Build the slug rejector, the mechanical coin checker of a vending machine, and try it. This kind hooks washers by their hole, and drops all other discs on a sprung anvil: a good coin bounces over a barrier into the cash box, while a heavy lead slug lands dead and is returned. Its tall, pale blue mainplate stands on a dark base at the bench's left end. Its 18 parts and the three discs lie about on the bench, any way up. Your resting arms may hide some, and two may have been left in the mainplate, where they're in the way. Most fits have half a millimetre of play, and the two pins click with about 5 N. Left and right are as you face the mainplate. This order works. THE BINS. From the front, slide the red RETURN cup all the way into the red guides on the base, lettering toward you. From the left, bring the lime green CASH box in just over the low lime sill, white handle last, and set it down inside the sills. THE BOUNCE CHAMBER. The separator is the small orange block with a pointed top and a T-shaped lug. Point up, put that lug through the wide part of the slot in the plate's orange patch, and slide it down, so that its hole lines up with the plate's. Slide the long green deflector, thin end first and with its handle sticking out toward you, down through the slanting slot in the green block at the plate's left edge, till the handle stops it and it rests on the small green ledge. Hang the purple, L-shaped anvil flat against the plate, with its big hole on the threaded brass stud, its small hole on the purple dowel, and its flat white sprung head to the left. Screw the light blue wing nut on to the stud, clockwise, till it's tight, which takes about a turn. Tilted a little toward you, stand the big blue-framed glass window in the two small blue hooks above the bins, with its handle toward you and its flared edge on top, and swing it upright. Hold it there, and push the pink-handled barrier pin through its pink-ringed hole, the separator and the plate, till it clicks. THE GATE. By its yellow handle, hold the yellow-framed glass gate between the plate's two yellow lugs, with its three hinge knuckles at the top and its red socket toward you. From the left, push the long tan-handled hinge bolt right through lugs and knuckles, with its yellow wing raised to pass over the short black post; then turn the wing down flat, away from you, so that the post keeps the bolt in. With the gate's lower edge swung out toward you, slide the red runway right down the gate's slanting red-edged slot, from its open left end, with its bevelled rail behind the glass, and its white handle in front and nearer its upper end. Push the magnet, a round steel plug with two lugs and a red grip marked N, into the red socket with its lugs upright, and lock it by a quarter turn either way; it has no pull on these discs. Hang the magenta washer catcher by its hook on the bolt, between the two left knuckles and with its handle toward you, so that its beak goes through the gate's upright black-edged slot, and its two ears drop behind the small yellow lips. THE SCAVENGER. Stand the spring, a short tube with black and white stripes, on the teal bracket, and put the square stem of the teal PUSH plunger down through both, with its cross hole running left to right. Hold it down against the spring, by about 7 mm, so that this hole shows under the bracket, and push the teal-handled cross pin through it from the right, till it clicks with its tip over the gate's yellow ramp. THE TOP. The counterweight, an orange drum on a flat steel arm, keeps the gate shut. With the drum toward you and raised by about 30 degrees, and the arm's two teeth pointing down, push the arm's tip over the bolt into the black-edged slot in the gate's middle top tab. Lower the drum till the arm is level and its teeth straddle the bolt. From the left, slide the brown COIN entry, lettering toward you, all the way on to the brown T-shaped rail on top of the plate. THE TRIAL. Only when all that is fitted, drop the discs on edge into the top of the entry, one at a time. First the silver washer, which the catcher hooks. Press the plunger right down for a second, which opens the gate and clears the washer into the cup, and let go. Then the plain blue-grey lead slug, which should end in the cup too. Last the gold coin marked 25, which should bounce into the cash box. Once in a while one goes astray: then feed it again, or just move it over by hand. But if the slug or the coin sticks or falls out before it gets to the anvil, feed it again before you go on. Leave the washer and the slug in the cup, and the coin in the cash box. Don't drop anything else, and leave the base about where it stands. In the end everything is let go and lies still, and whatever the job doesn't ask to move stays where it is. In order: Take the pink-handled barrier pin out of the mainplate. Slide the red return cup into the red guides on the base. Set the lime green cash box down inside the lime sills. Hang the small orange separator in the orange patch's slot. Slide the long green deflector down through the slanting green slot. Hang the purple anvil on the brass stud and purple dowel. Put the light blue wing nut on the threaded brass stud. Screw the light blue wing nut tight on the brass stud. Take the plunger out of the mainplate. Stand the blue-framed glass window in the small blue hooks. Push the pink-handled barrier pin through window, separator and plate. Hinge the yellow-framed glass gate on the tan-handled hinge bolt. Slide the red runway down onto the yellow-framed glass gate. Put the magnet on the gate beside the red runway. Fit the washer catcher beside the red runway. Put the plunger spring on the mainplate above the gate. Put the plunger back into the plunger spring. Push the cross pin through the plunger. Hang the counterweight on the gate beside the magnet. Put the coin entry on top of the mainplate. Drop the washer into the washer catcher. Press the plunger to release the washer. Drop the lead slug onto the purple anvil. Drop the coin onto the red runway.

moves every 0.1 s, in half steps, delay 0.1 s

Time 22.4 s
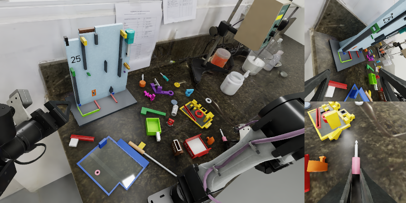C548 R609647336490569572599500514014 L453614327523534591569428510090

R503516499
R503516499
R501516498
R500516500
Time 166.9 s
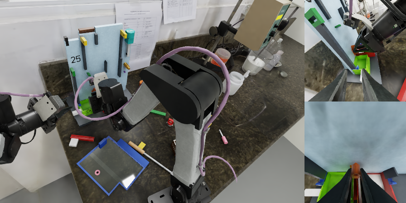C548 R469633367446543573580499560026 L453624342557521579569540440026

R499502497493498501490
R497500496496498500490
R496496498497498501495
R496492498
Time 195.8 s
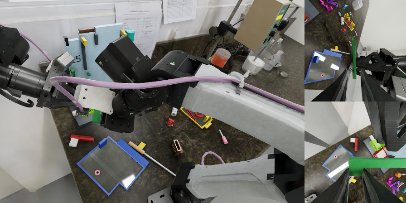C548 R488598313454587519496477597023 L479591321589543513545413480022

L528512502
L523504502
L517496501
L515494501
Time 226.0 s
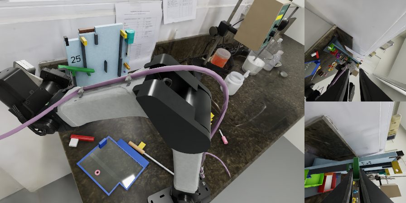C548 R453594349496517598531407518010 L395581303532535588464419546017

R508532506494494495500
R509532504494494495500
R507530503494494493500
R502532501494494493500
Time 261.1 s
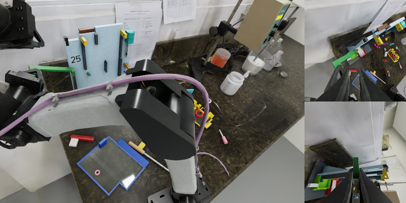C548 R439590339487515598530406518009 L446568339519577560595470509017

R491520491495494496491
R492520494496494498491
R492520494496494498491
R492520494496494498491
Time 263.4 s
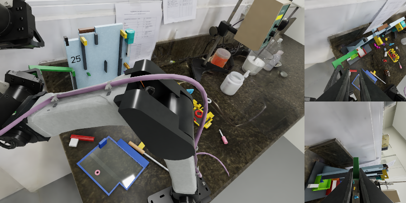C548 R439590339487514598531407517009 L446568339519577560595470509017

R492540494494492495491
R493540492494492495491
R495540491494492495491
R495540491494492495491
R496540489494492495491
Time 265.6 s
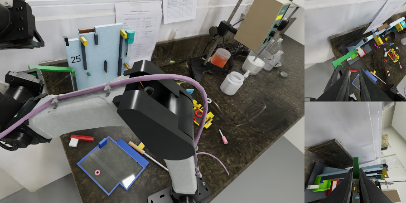C548 R439590339487513598531407517009 L446568339519577560595470509017

R492528489492492494491
R493528490494492495491
R493528490494494495491
R493528490494494495491
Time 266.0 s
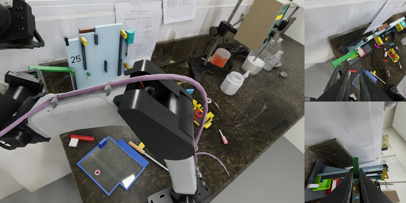C548 R439590339487514598531406517009 L446568339519577560595470509017

R493528490494494495491
R494528493495494496491
R494528493495494496491
R491528491495494496491
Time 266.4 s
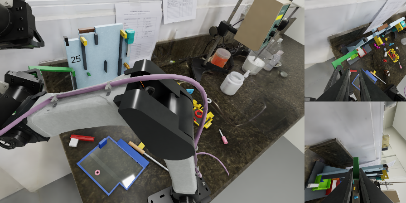C548 R439590339487514598530406517009 L446568339519577560595470509017

R490528489495494496491
R490528489495494496491
R491528491495494496491
R491528491495494496491
R491528491495494497491
R491528491495494497491
R491528491495494496491
R491528491495494496491
R491528491495494496491
R491528491495494496491
R489528490495494496491
R489528490495494496491
R489528490495494496491
R489528490495494497491
R489528490495494497491
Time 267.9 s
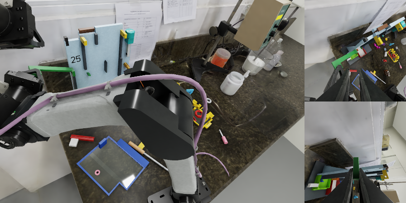C548 R438590339487515598530406518009 L446568339519577560595470509017

R489528490495494497491
R495522491497496496491
R503494493
R504472495505502504491
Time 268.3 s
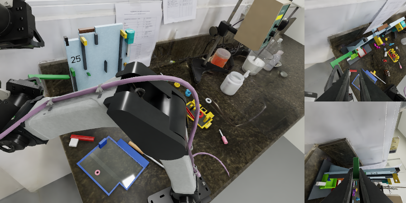C548 R437598338484520597526406523010 L446568339519577560595470509017

R504468495505502504491
R504468497505502504491
R504470500505502504491
R506470501505504504491
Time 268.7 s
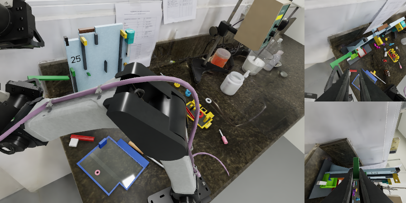C548 R437597338483519597525406523010 L446568339519577560595470509017

R505474503504504506491
R504484502
R500492500
hold
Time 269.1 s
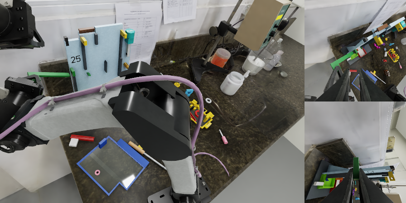C548 R437594338485517597528406521010 L446568339519577560595470509017

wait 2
R500496504
R503494508
R505496509
R504498511
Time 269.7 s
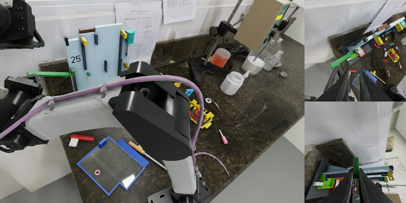C548 R437593338485517597528406521010 L446568339519577560595470509017

R505502509
R506506507
R507508503
R509508504
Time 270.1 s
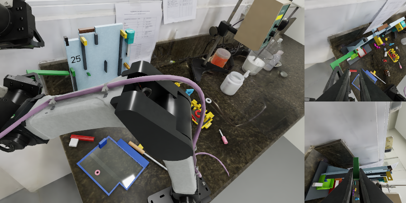C548 R437592338484516597529407520010 L446568339519577560595470509017

R510510502
R512514503
R510518507
R507518508
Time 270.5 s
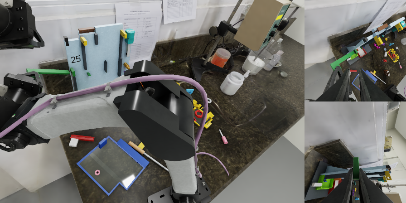C548 R438592338484516597530407520010 L446568339519577560595470509017

R507516510
R506518511
R507518510
R509520509
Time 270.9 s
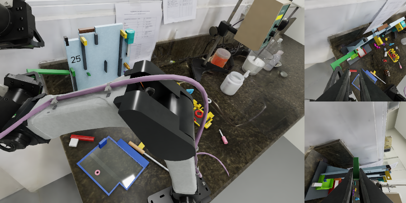C548 R438591338484516597530407520010 L446568339519577560595470509017

R509522509498498495491
R509520509498498495491
R507516510
R507514510
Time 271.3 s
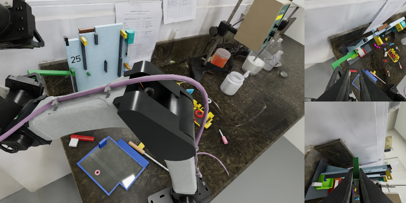C548 R438592338484516597529406520010 L446568339519577560595470509017

R507514510
R507514510
R505514509
R502510505
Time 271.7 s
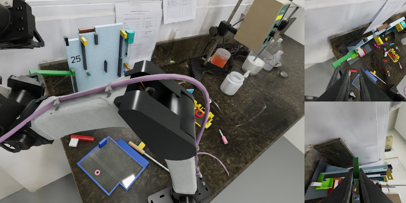C548 R439594339484517597528406521010 L446568339519577560595470509017

R502506501
hold
hold
hold
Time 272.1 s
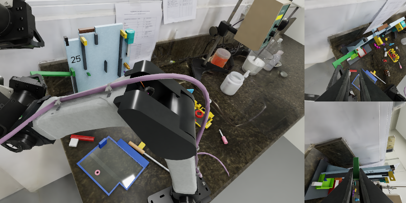C548 R439594339483517597528406522010 L446568339519577560595470509017

hold
R498498499
R497496496
R500496496
R502498496
R501498498
hold
R500498500
R499498502
R498498504
R498498504
hold
R501498503
R502498501
R504498500
R505500503
R506502505
R506502505
R507502503
R507502503
R507502503
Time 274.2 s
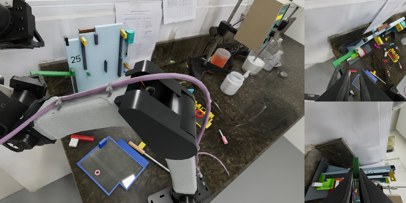C548 R439594339482517597528407522010 L446568339519577560595470509017

R507502503
R507502503
R507502503
R507502503
R505502503
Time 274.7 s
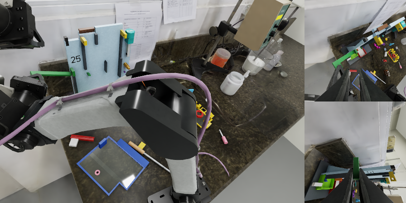C548 R439594339482517597529407522010 L446568339519577560595470509017

R505502503
R505502503
R505502503
R505502503
R505502503
R505502503
R505502503
R505502503
R505502503
R505502503
R505502503
R500500500
R495496497
R490494493
R492496494
R495496496
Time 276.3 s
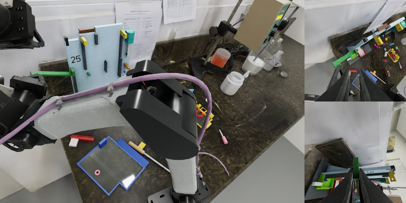C548 R439594339482518597528407523010 L446568339519577560595470509017

R495496496
R495496496
R494496495
R494496495
R494496495
R495496496
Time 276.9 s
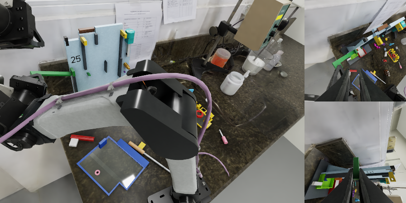C548 R439594339482518597527406523010 L446568339519577560595470509017

R495496496
R495498497
R493502497
R492506494
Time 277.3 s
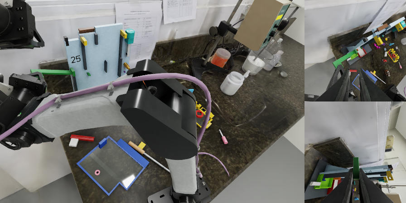C548 R439593339485517597528406521010 L446568339519577560595470509017

R492506494
R492506494
R494506495
R495506497
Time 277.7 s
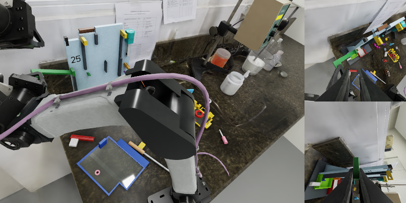C548 R439593339485516598528406520010 L446568339519577560595470509017

R495506497
R495506497
R495504497
R495504497
R495504497
R495504497
R495504497
R496504498
R496502498
R496502498
R496502498
R492500494
R489498490
R489498490
R490500493
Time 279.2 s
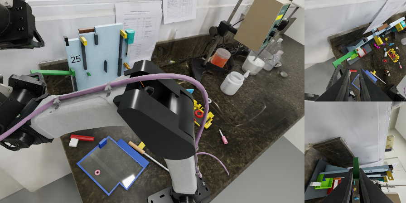C548 R439594339485517597528406521010 L446568339519577560595470509017

R493502497
R493498497
R495494497
R495494497
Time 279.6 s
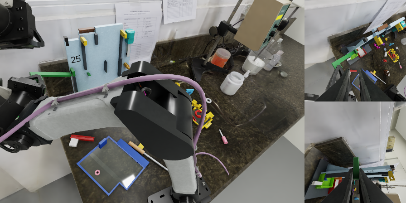C548 R438595338484517597527406521010 L446568339519577560595470509017

R495492497
R495492497
R495492497
R495492497
R496494498
R497496501
hold
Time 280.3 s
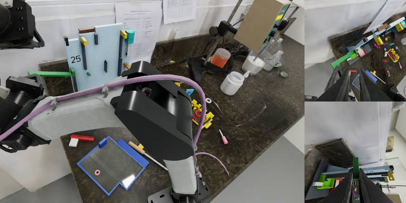C548 R438594338484517597528406521010 L446568339519577560595470509017

hold
R502500501
R506502501
R506502501
R508504502
R508504502
R507504503
R506504505
R506504507
R506504507
R507504510
R507504508
R508504506
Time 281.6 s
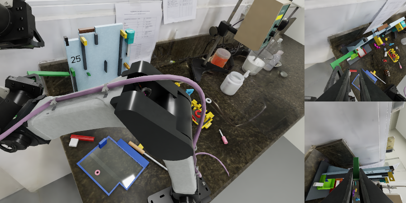C548 R437594338483517597529407522010 L446568339519577560595470509017

R510506502
R513506501
R514504504
R512500508
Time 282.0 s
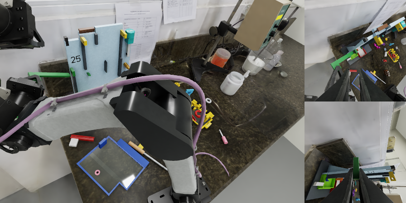C548 R438595338483517597528406522010 L446568339519577560595470509017

R510496507
R508494506
R510492507
R510494507
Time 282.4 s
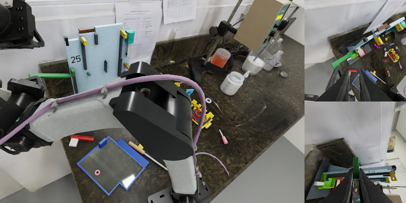C548 R438596338483517597528406522010 L446568339519577560595470509017

R510494507
R508492506
R506488505
R504486502
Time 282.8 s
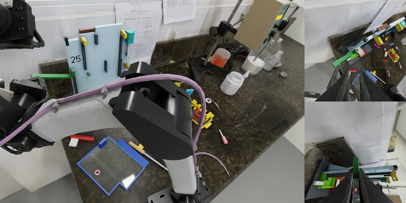C548 R439596339484518597527406521010 L446568339519577560595470509017

R503488499
R503490499
R502494501
hold
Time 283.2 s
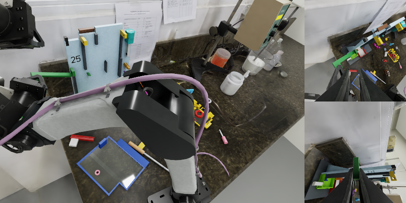C548 R439595339483517597528406521010 L446568339519577560595470509017

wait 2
R496498498
R492494494
R490494493
R492494494
R496494498
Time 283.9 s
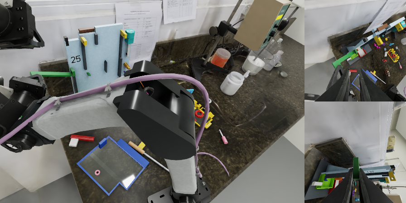C548 R439594339483517597528406522010 L446568339519577560595470509017

hold
R496498498
R495498496
R495498496
R495498496
R495498496
R496496498
hold
